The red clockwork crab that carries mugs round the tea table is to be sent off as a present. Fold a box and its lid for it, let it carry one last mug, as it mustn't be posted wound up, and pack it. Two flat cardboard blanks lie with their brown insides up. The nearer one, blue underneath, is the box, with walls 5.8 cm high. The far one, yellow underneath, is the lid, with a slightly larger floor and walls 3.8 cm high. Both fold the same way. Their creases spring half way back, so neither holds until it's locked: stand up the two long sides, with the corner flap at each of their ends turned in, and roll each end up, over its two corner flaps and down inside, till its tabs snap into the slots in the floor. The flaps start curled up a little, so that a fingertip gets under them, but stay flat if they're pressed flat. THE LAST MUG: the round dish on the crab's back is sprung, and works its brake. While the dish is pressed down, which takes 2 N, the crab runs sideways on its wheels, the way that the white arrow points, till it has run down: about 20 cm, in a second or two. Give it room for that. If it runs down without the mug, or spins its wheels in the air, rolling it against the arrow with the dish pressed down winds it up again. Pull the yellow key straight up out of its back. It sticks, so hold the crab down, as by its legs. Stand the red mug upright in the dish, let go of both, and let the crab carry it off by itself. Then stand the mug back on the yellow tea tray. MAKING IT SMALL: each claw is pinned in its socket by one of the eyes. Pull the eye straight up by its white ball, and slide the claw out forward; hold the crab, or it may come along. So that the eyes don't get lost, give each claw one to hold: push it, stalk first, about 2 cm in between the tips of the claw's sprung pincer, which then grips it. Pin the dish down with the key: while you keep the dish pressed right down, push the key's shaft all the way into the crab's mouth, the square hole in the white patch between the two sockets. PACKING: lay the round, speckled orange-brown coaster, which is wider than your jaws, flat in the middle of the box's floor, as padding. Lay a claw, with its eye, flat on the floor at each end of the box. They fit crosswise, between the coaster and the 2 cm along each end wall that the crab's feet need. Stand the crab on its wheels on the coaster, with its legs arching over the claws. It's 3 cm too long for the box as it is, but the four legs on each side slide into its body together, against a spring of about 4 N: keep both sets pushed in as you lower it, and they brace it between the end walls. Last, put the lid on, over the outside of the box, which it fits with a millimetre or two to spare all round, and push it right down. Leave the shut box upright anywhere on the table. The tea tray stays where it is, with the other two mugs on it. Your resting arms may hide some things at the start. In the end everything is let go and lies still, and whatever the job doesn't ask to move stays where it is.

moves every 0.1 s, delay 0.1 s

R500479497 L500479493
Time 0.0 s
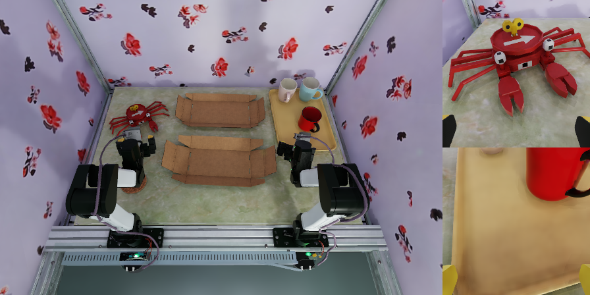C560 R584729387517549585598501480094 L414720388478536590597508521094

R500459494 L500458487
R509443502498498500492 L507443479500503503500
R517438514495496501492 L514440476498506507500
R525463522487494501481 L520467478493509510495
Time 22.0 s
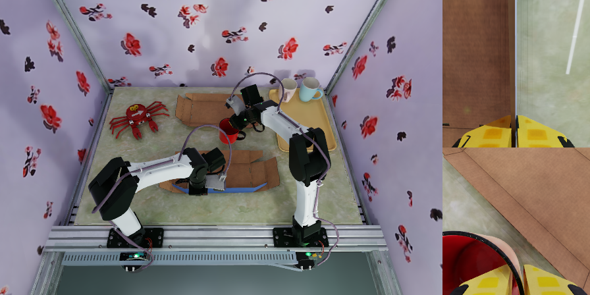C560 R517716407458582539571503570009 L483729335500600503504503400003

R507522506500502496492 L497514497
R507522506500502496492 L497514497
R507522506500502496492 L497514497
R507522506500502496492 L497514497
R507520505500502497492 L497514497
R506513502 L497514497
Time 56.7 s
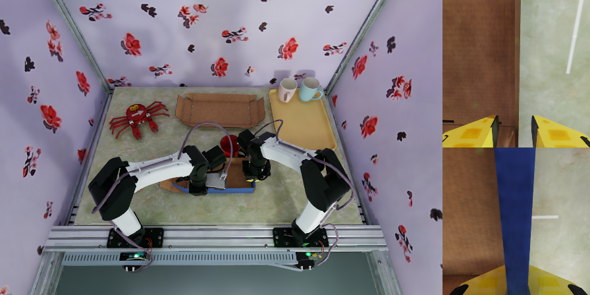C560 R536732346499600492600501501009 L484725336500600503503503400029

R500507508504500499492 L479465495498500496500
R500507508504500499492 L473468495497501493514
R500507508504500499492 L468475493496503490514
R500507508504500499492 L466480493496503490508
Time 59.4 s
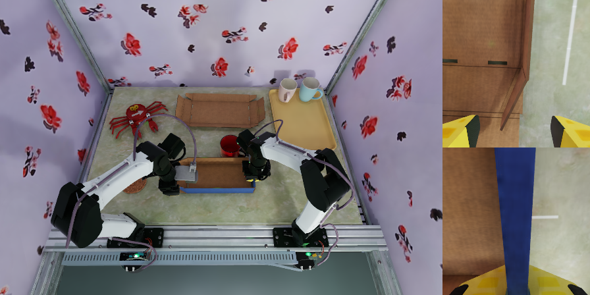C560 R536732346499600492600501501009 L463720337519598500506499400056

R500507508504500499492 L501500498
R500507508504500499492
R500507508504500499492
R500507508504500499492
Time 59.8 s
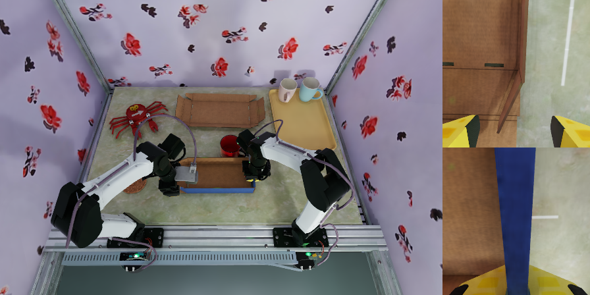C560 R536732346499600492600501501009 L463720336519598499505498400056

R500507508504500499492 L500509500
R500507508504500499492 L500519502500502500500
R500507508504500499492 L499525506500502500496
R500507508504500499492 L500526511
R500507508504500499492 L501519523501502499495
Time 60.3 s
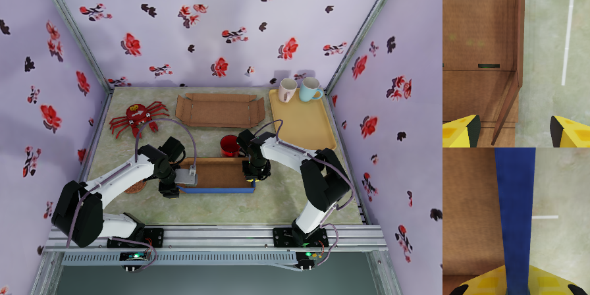C560 R536732346499600492600501501009 L462725336519598498504498400054

R500507508504500499492 L502510531501502499495
R500507508504500499492 L503497534501501499495
R500507508504500499492 L506484536502502499495
R500507508504500499492 L507463534503502498495
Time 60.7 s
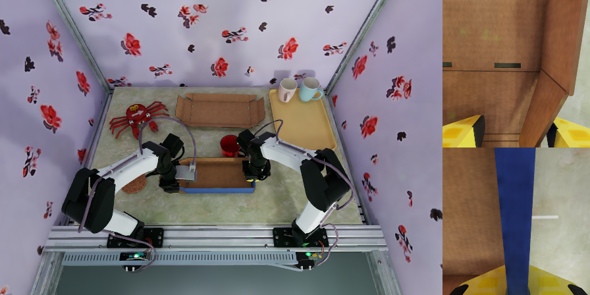C560 R536732346499600492600501501009 L461729343519598498504497400047

R500507508504500499492 L504451527501502499495
R500507508504500499492 L500460528499501500509
R500507508504499499492 L498477526496501502511
R500507508504499499492 L495495522493501503507
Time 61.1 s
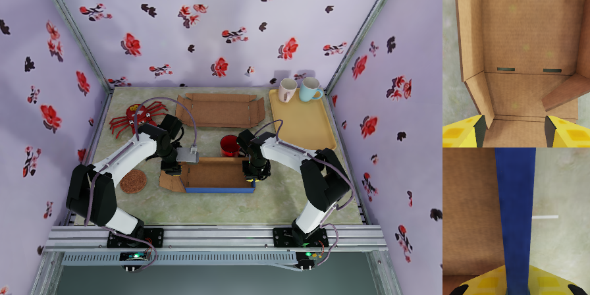C560 R536732346499600492600501501009 L464715358523597506504505400053

R500507508504499499492 L495500518493501503500
R500507508504500499492 L497497514495501502500
R500507508504499499492 L499500509497501501505
R500507508504499499492 L500505504497502501505
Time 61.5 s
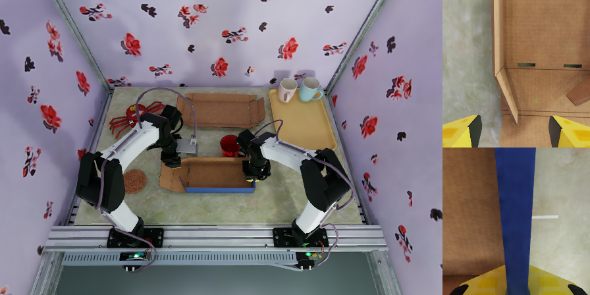C560 R536732346499600492600501501009 L462715363521598502503502400054

R500507508504500499492 L500509502496501501500
R500507508504500499492 L500511503496501501500
R500507508504499499492 L500512504497500501500
R500507508504499499492 L500512505
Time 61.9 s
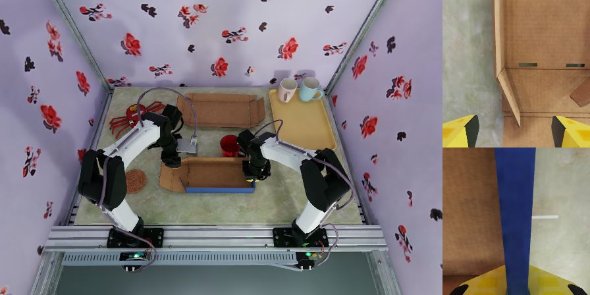C560 R536732346499600492600501501009 L462717364520598500502500400057

R500507508504500499492 L501512505
R500507508504500499492 L500512504
R500507508504499499492 L500512501
R500507508504499499492 L499510500
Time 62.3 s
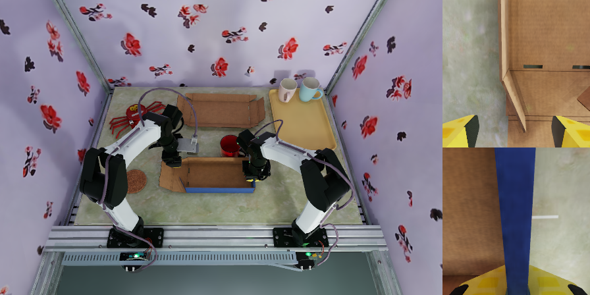C560 R536732346499600492600501500009 L463718365521598501502501400057

R500507508504500499492 L499509500
R500507508504500499492 L499508500
R500507508504499499492 L499508499497500501500
R500507508504499499492 L499508499497500501500
R500507508504499499492 L499508499497500501500
R500507508504500499492 L499508499497500501500
R500507508504499499492 L499508499497500501500
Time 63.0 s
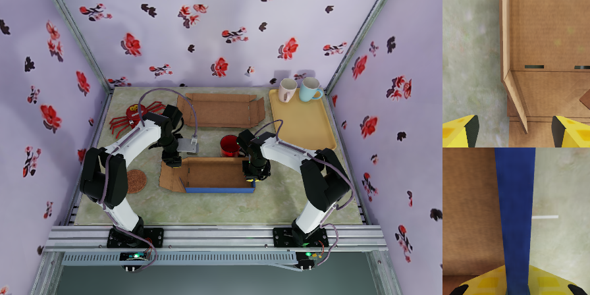C560 R536732346499600492600501500009 L463719365521598501502501400057

R500507508504499499492 L499507499
R500507508504499499492 L500504499
R500507508504500499492
R500507508504500499492
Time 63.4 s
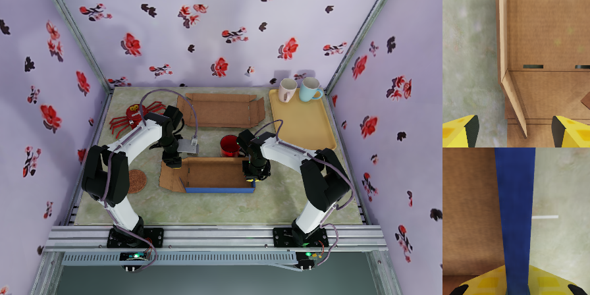C560 R536732346499600492600501500009 L462721365520598499502499400057

R500507508504499499492
R500507508504499499492 L500510500
R500507508504499499492 L500520500
R500507508504500499492 L500525494500500500495
R500507508504500499492 L501523491500500500495
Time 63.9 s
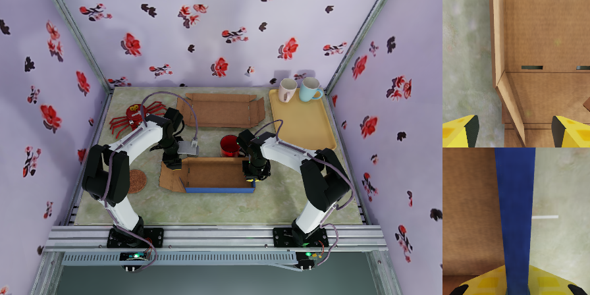C560 R536732346499600492600501500009 L462725364520598498502498400057

R500507508504499499492 L503511484502500499495
R500507508504499499492 L505501479503500499495
R500507508504499499492 L506479481504500498495
R500507508504500499492 L508458485506500498495
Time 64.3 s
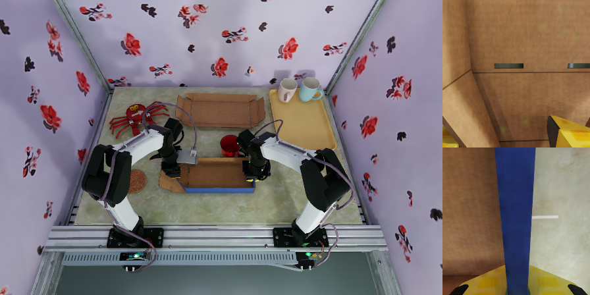C560 R536732346499600492600501501009 L461732357518598495502494400048

R500507508504500499492 L504445491503496497495
R500507508504500499492 L499440491498492497495
R500507508504500499492 L495452493494486496495
R500507508504500499492 L490468490490481494495
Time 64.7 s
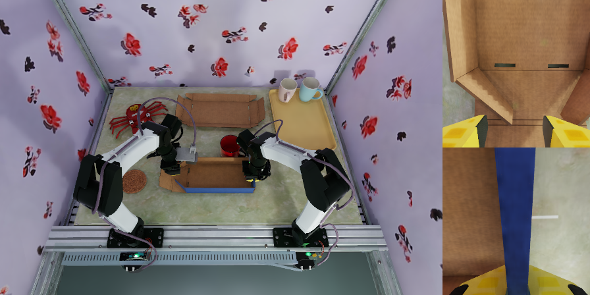C560 R536732346499600492600501501009 L462720357521598498504497400043

R500507508504500499492 L484481487488478494495
R500507508504500499492 L485485489487476493495
R500507508504500499492 L488486490488477492495
R500507508504500499492 L489487490488477492495
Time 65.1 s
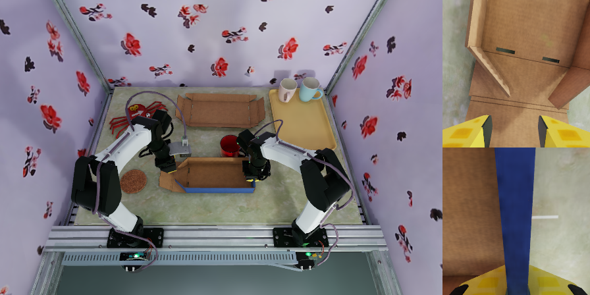C560 R536732346499600492600501501009 L457717356528596493524486404036

R500507508504500499492 L490488490488477491495
R500507508504500499492 L490490489487477491495
R500507508504500499492 L490491487486476491495
R500507508504500499492 L490493486485476492495
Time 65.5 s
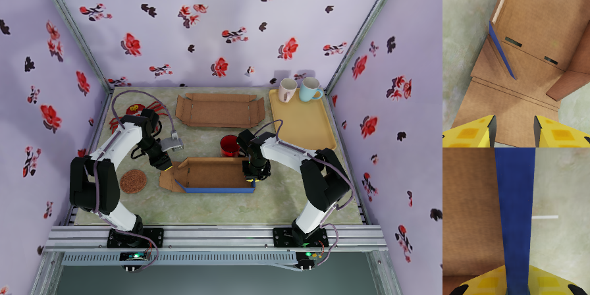C560 R536732346499600492600501501009 L452716356537592491543474414029

R500507508504500499492 L491493486484477492495
R500507508504500499492 L491493486484477491495
R500507508504500499492 L491493487484477491495
R500507508504500499492 L491495486483477491495
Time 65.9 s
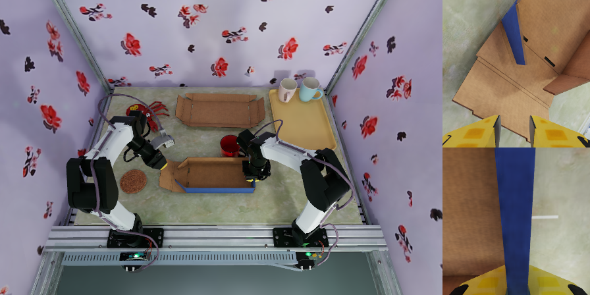C560 R536732346499600492600501501009 L447716355546588491559462429022

R500507508504500499492 L492495487483477491500
R500507508504500499492 L492496487483477490500
R500507508504500499492 L492496487482477490500
R500507508504500499492 L492496487482477490500
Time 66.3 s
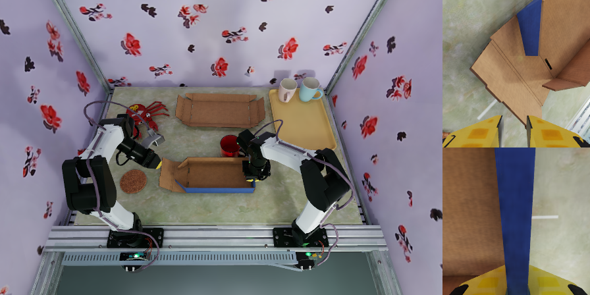C560 R536733346499600492600501501009 L442716354555583494570450449018

R500507508504500499492 L493496488482477490500
R500507508504500499492 L494496487482477490500
R500507508504500499492 L493496488482477489500
R500507508504500499492 L493496488482477489500
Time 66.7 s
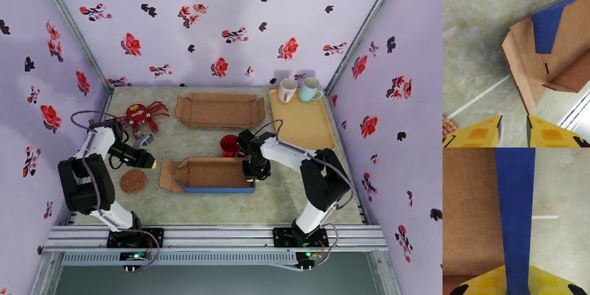C560 R536733346499600492600501501009 L437716353563578498575439475018

R500507508504500499492 L490507489483480490500
R500507508504500499492 L489517490485482490500
R500507508504500499492 L494516491488488492500
R500507508504500499492 L497517495493493495500
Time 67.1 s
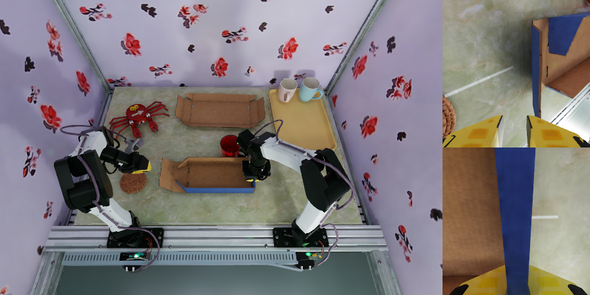C560 R536733346499600492600501501009 L432720351569573500572431496018

R500507508504500499492 L500516500498497498500
R500507508504500499492 L500518500
R500507508504500499492 L500514500
R500507507504500499492 L499511501
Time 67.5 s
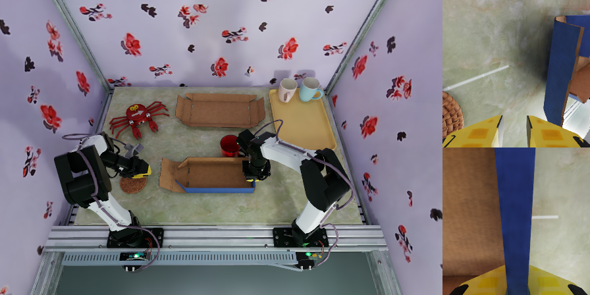C560 R536733346499600492600501501009 L432727350570571500571430501018

R500507507504500499492 L499509501
R500507508504500499492 L500509500
R501507508504500499492 L501508498
R500507508504500499492 L501507498
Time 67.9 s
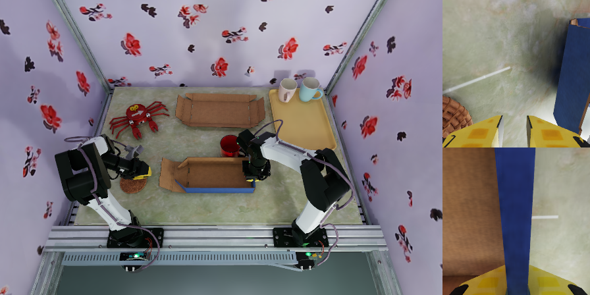C560 R536733346499600492600501501009 L431731350570571501571430501018

R500507508504500499492 L501507498
R500507507504500499492 L500508499
R500507508504500499492 L501505498
R500507508504500499492 L501502498
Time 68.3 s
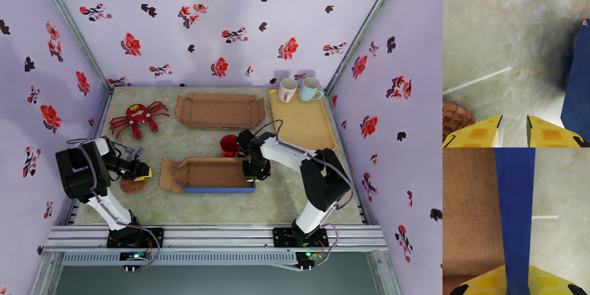C560 R536733346499600492600501501009 L431734350570571501571430501018

R500507507504500499492 L501499498
R500507508504500499492 L502498498
R500507508504500499492 L502498497
R500507508504500499492 L502498497
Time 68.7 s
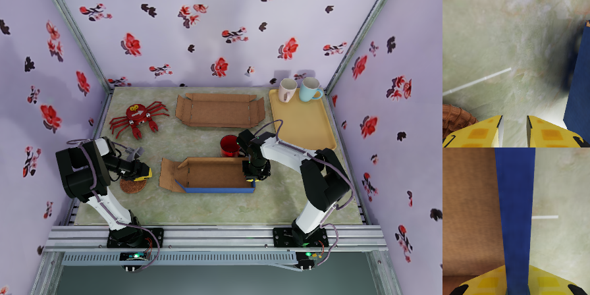C560 R536733346499600492600501501009 L431734351570571502571430501018

R500507508504500499492 L502498497
R500507508504500499492 L502498497
R500507508504500499492 L502498497
R500507508504500499492 L502498497
R500507507504500499492 L502498497
R500507507504500499492 L502498497
R500507508504500499492 L502498497
R501507508504500499492 L502498497
R500507508504500499492 L501498497
R500507508504500499492 L501499498
R500507507504500499492
R500507507504500499492
